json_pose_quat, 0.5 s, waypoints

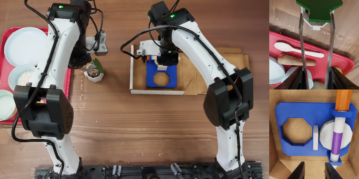R 392 -70 114, 1 -1 -100, 100 -6 1, 23. L 373 235 160, -7 19 -98, -93 -37 -1, 33. Camera 45 44 905, 29 0 -96, -2 -100 -1
{"right": {"position": [0.392, -0.070, 0.114], "rotation": [0.006, 0.726, 0.687, -0.002], "gripper": 0.023}, "left": {"position": [0.373, 0.235, 0.160], "rotation": [0.060, -0.825, 0.556, 0.084], "gripper": 0.033}}

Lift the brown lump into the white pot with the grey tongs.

{"right": {"rotation": [0.006, 0.727, 0.687, -0.002], "gripper": 0.022}, "left": {"position": [0.324, 0.249, 0.153], "rotation": [0.027, -0.821, 0.566, 0.070], "gripper": 0.032}}
